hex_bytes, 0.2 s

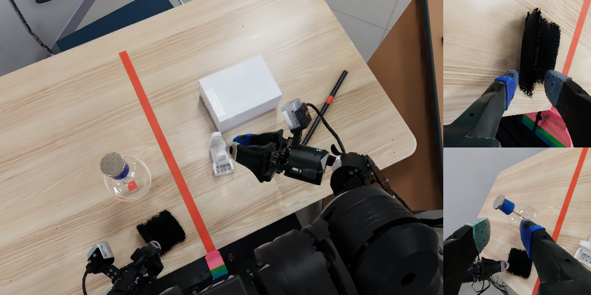R 20 640 205, -92 22 33, 38 71 59, 28. L -145 841 41, 20 74 64, 58 -62 53, 27. Camera 872, 0 95 30, 100 0 0

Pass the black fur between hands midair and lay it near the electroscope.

800800800800800800B4A800800800800800800B49
